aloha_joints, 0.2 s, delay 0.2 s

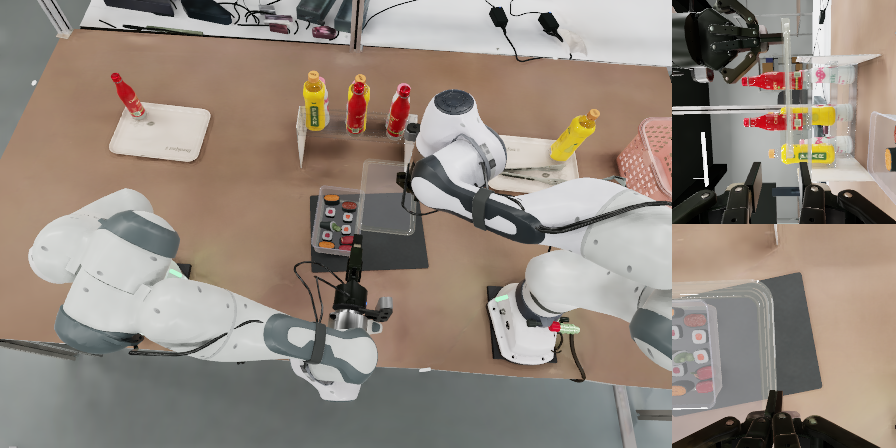R joints 11 -33 44 -146 26 118 41, 208 -185 258, 0 -1 -100, -5 -100 1, 1. L joints -136 37 26 -111 65 90 -52, 71 -40 253, 100 -6 -1, -1 0 -100, 34. Camera -303 -1 1181, 41 2 -91, 7 -100 2
[-2.378, 0.638, 0.450, -1.935, 1.126, 1.564, -0.900, 0.39, 0.200, -0.572, 0.762, -2.555, 0.445, 2.061, 0.714, 0.01]

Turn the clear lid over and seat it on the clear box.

[-2.369, 0.662, 0.450, -1.924, 1.127, 1.563, -0.907, 0.39, 0.198, -0.564, 0.765, -2.555, 0.448, 2.073, 0.703, 0.00]
